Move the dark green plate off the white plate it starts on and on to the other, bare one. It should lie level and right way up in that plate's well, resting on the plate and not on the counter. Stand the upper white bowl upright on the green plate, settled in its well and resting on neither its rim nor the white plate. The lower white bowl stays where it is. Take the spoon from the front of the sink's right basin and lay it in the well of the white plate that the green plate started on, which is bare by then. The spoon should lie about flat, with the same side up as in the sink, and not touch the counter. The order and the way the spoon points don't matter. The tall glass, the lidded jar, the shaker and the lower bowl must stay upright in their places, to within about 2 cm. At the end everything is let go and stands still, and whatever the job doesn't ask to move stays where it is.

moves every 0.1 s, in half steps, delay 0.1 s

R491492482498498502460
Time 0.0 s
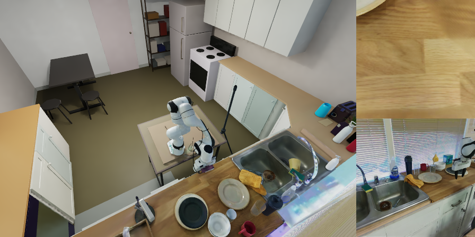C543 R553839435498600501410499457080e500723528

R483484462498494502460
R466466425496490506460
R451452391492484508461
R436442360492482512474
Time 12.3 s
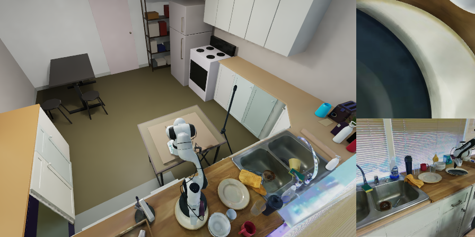C543 R526849345499596472496472404011e506744471

R528422635464520509519
R526438653458524511500
R522462627464518505500
R522474621468516501500
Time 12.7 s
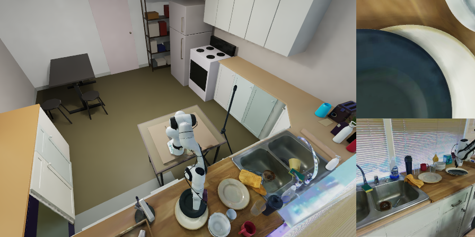C543 R531839362491590458490458410037e507732488

R515480586474512499500
R518480583470514501500
R520480567472510499500
R529476585468512499500
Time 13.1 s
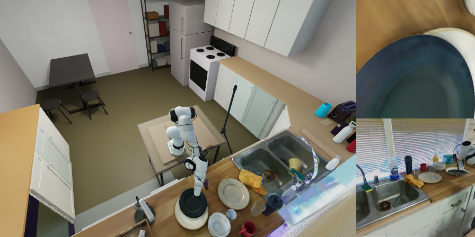C543 R532837379485584448485446417037e506727502

R535472605464512499500
R535472609464514499500
R533468607466514501500
R524474581470512501500
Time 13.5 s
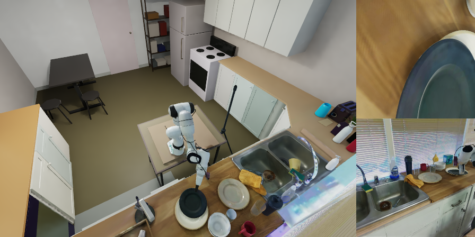C543 R536838394479576438481435426037e505724513

R520480555474508501500
R513504524480504499500
R510524502486502496500
R510532486490500494500
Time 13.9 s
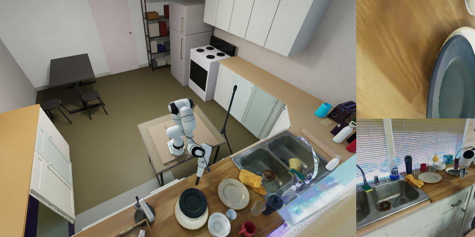C543 R537838405474569432480428434037e504723522

R513534478494500494500
R517524473496498494500
R519514471496498494500
R519504469496498494500
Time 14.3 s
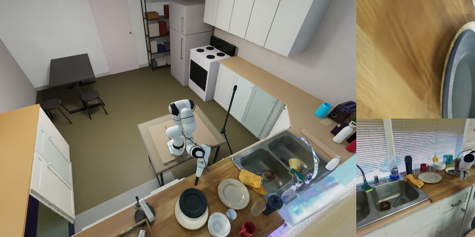C543 R536842406474568432479427435037e505723520

R521496467494498494500
R521494467494498494500
R521494467494498494500
R519498471496498494500
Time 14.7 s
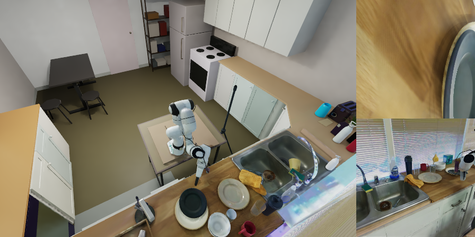C543 R537842406474567431479426436037e505723519

R513502480
R510506490
R506504498
R504502504
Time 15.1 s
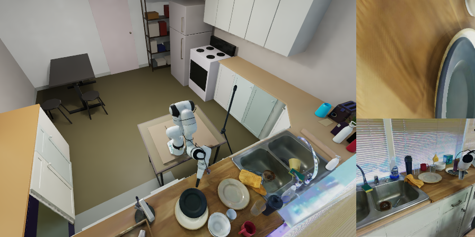C543 R538842402475567430478426437037e506724516

R502498506
R500496506
R500496506
R500494506
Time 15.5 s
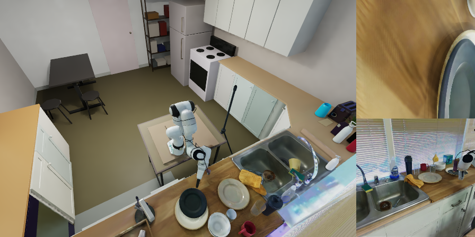C543 R539843402476567430478426436037e506724515

R498494504
R498494504
R496494504
R496494504
R496496504
R496496504
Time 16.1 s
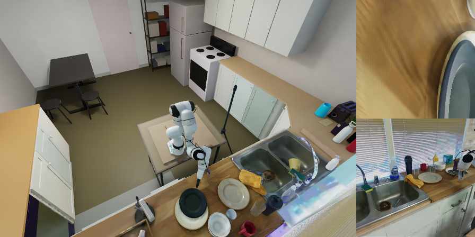C543 R539843402476567430478426436037e506724515

R496498506
R496500506
R496500504
R498500502
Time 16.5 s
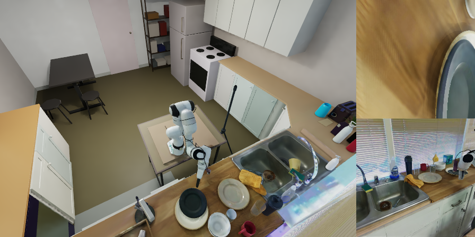C543 R539842402476567430478426437037e506724516

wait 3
R496512490
R491522478
R489532470
R491542462
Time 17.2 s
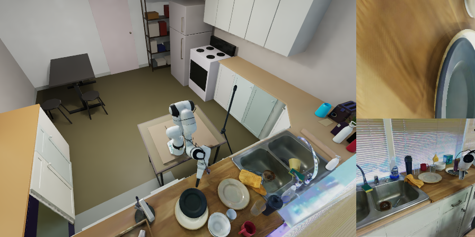C543 R538842402476566429478425437037e506724516

R495548456
R497550450
R498548448
R501544450
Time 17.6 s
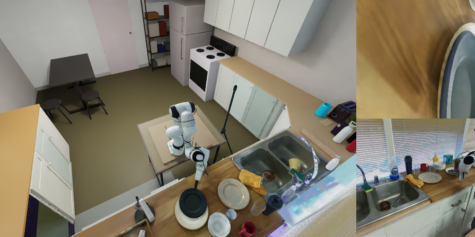C543 R535846399476566429478425438037e506724511

R505536460
R507528468
R509520474
R507516478
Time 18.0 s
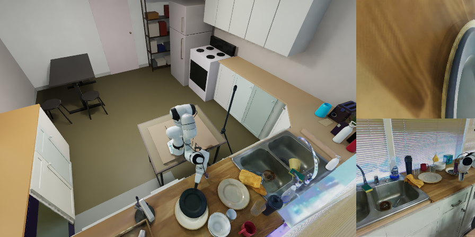C543 R535849396475566429478425437037e508726507

R507516480
R507516480
R505516482502500500463
R506514486502500500463
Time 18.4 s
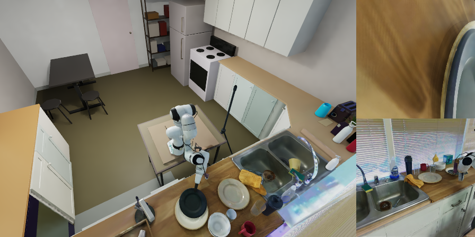C543 R535850395476567429478425437030e508726505

R506510492502500500478
R504510502502500500485
R502514508504500500485
R502514510504500500485
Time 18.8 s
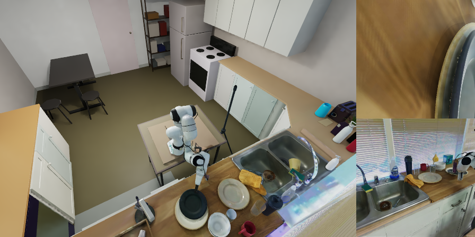C543 R535849392476566429478425438015e508726504

R502514510
R502514510
R502514510
R502514510
R502514510
R502514510
R502514510
R502514510
R500496508
R500476504
R498456502
R498436500
R494420500
R492410500502498502488
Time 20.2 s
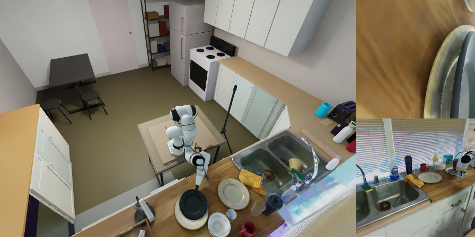C543 R536845390476567429478425437012e508726505

R490408504502498500490
R490408508502500500492
R490398510502500500494
R490388510502500500495
